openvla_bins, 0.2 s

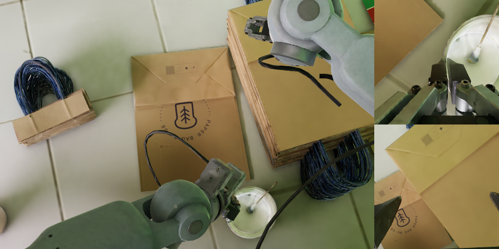R 177 -149 988, 9 -3 100, 95 30 -8, 101. L 96 154 1148, 36 5 93, 78 53 -33, 3. Camera 1194, 0 -27 -96

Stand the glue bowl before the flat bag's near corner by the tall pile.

128 128 128 128 128 128 255 130 130 132 128 129 128 0
